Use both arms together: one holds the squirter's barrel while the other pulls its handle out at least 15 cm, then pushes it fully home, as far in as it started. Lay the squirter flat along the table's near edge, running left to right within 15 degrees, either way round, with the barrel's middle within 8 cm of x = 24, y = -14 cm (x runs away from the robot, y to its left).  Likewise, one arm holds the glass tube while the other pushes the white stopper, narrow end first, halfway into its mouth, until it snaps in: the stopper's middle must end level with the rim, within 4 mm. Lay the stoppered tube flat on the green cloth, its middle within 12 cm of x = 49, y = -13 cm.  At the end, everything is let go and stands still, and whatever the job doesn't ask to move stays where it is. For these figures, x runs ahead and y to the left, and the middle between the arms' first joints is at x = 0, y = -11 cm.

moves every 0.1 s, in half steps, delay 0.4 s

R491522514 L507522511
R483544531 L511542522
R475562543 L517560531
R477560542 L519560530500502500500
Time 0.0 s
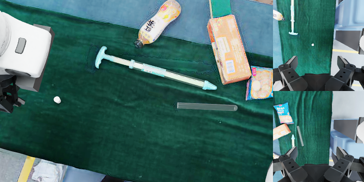C576 R570651262500600499476499403085e541567149 L449651295502600500479501402085e421566181

R478554538 L519554528
R485534524 L512536518
R484538526 L511536520
R481544531500502500500 L514544525
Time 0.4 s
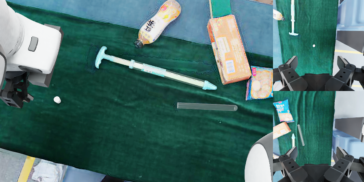C576 R566662269500600499476499403085e543564156 L452661300502600500478500402085e423563188

R475560541 L520560532
R483540531 L516544523
R486532528502502501495 L513534522500502500495
R481540531502502500495 L514540523500502500495
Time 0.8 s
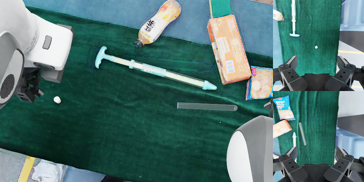C576 R563671274500600499475499403085e545561166 L454670304502600500478501403085e425561197

R475562541 L519562530
R484544530 L514544523
R490532529 L513532522
R484538530 L514538523
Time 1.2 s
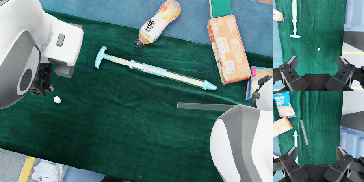C576 R559680281500600500474500403080e547559177 L456679309501600500477500403080e428559208

R475562541 L519562530500502500500
R484544528 L516546523
R488534527 L513534522
R484538530 L512538524
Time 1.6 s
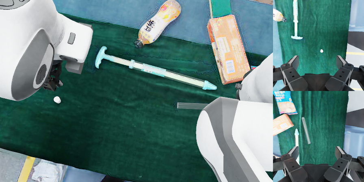C576 R556689287500600500474500403080e548559190 L459688314501600500476500403080e431559220

R475562541500502500500 L517562531
R484544530 L514546523
R488532529 L512536524500502502500
R483538531 L512538524
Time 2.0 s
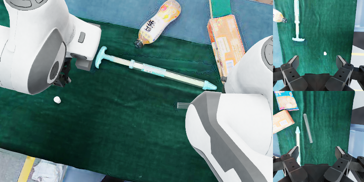C576 R552698293500600500474500403080e550562202 L462698318501600500476500403080e434561231

R474562539 L517562531
R484546528 L514546523
R490534529500502500495 L511536522500502500495
R485538532500502500495 L512540524500502500495
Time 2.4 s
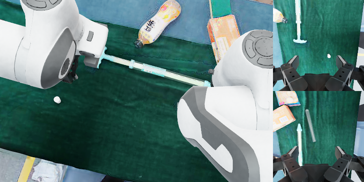C576 R548707299500600500473500404080e552566214 L464707323501600500475500403080e438565242

R475562541 L517562531
R484546530 L514546523
R490534529 L514536523
R485538532 L512540526
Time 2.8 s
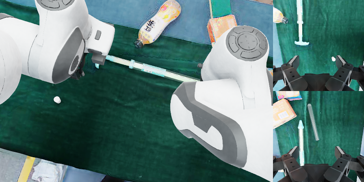C576 R545717306499600500472499404075e553571225 L467717328501600500474500403075e441570253

R475562541 L516562531
R482546529 L511546522
R488536529 L511536522500502502500
R485538532 L512540526
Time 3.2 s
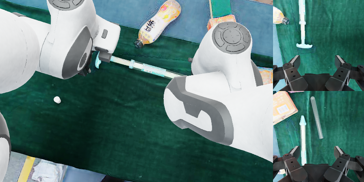C576 R541726312499600500472499404075e552579235 L469726333501600500474500404075e444577262

R477562540 L516564531
R484546528 L511546522
R488534529501502498500 L509536522
R487536532 L512538524500502502500
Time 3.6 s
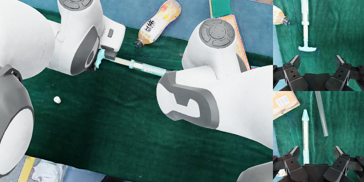C576 R537736318499600500472500404075e551587244 L472735337501600499473500404075e447584269

R479554534 L515556527
R484548526 L511548522
R491528525500500500495 L508528519502500500496
R492520520500500500495 L506520515
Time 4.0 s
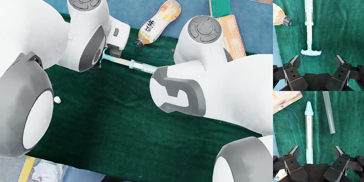C576 R534745325500600500471500404075e548596251 L475745342500600500472500404075e450593276

R490524517 L505524513
R491522512 L507524511
R492514510 L506516509
R496512509 L504514507
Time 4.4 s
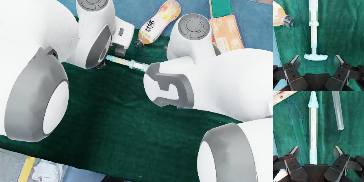C576 R531753330500600500471500404070e546604255 L477752346500600500472500404071e452600280

R496512507 L504514507
R496514509 L504514507
R494514510 L504514507
R496510507 L503510503
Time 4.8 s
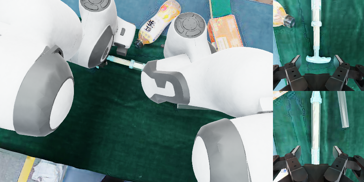C576 R530756332500600500472500404070e546608257 L477756347500600500472500404071e453604282

R499504502 L502506501
hold
hold
hold
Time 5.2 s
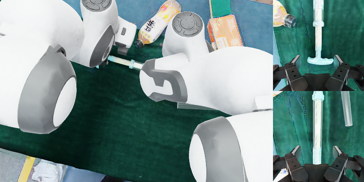C576 R529759333500600500472500404070e545610258 L478758348500600500472500404071e453606283

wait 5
R500518498500502500493 L498518499500502500491
R500534498500502500493 L498534499500502500491
R500550500502500500488 L500550498500500500483
R499550504502500500493 L500548500500500500489
R501538504500500500491 L500538502500500500485
R499530504 L500530502502500500494
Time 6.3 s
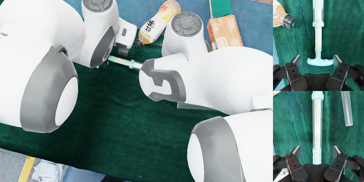C576 R529761332500600499471499404063e545613259 L478761348500600499471499404061e454609284

R500520502500500500495 L500520502502500500492
R500516500 L500514500
R500508502502500500460 L500504502500500500460
R499502504502500500460 L500500502500500500460
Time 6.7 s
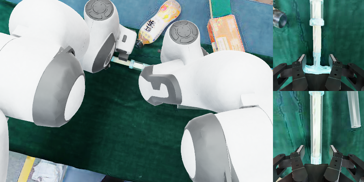C576 R529770332500600499471499404052e544619261 L478770348500600499471499404044e454615286

R499502502502500500460 L500498500500500500460
R500502502500500500463 L500500500500500500469
R500502502500500500473 L500500500500500500479
R500502500500500500475 L500500500500500500483
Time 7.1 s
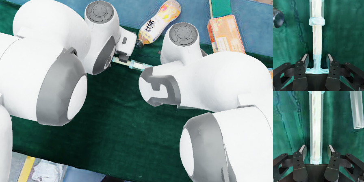C576 R529772332500600500471500404037e544621261 L478772348500600500471500404031e455617287

R500502500500500500475 L500500500500500500483
R500502500500500500475 L500500500500500500483
hold
hold
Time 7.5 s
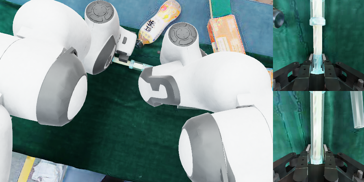C576 R529772333500600500471500404025e543620261 L478772348500600500471500404017e455616286

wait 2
R500484500 L500482500
R500468500 L500464500
R502442500 L500440498
R501430496 L499428496
R501436496 L499434494
R501444496 L499444494
R501460496 L501458496
R501466496 L501466496
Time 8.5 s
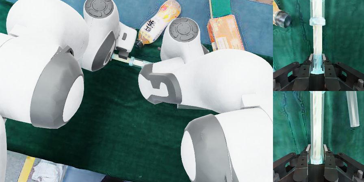C576 R529762333501600500471500404025e544614259 L478762348500600500471500404017e454610284

R501482496 L499482496
R499494496 L499492496
hold
hold
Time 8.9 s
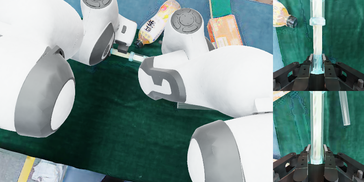C576 R529753333501600500471500404025e544606256 L478753348500600500471500404017e453603281

hold
hold
L477498505
L454498513
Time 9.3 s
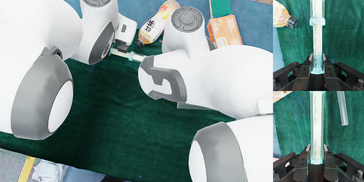C576 R529752333501600500471500404025e544605256 L478752348499600500471499404017e452601281

L433500520
L431500520
L444500517
L442500518
L439500520
L437500521
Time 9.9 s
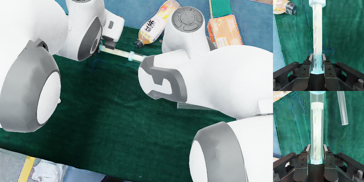C576 R529752333500600500471500404025e544605256 L466752351500600499471499404017e447601282

L437502521
L439502520
L443502519
L443502519
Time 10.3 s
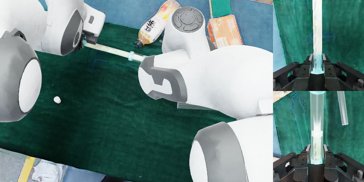C576 R529752333500600500471500404025e545605256 L453752355500600500471500404017e440601284

L443502519
L454502515
L468502512
L518502496
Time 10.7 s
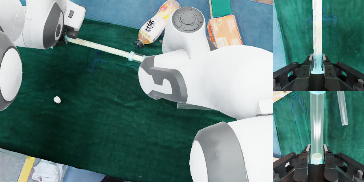C576 R529752333500600500471500404025e545605256 L441752359500600500471500404017e434602285

L552502486
L575502478
R495498503 L575500476
R495498503 L565500479
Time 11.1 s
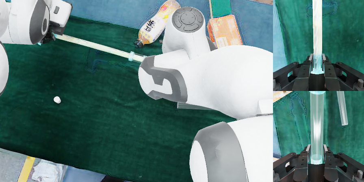C576 R529752332500600500471500404025e545605256 L434752361500600500471500404017e431603285

L538500485
L541500484
L551500482
L573502477
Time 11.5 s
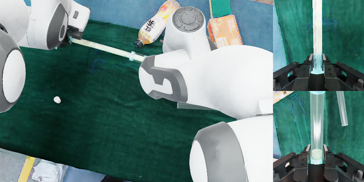C576 R529752333501600500470500404025e545605256 L450752357500600500471500404017e437602284

L550502484
L538500487
L536500487
L551502482
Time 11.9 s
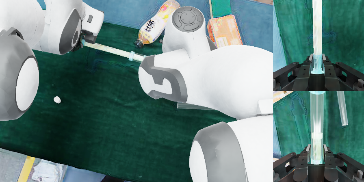C576 R529752333501600500471500404025e544605256 L461752353500600500471500404017e442601283

L548502485
L522502491
L513502495
L519502494
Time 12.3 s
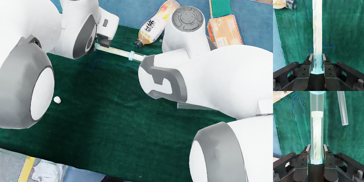C576 R529752333500600500471500404025e544605256 L470752350500600500471500404017e447601282

L522502491
L519502494
L513502495
L513502495
